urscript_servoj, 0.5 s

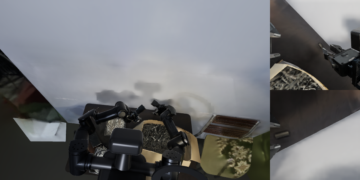R joints -37 -24 40 -60 13 31 53, 567 -219 62, 28 34 -90, 89 -44 11, 33. L joints -50 20 -63 -98 86 68 44, 431 -54 186, 39 -34 -86, -74 -67 -8, 31. Camera -82 -44 1357, 57 4 -82, 11 -99 3
servoj([-0.6445, -0.4175, 0.6934, -1.0492, 0.2229, 0.5368, 0.9171]) # right
rq_move(177) # right
servoj([-0.8706, 0.3457, -1.1024, -1.7084, 1.5002, 1.1918, 0.7681]) # left
rq_move(182) # left

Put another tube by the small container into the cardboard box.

servoj([-0.6371, -0.3994, 0.6799, -1.0225, 0.2144, 0.5198, 0.8870]) # right
servoj([-0.9157, 0.2884, -1.1732, -1.7633, 1.5379, 1.2425, 0.7734]) # left
rq_move(255) # left
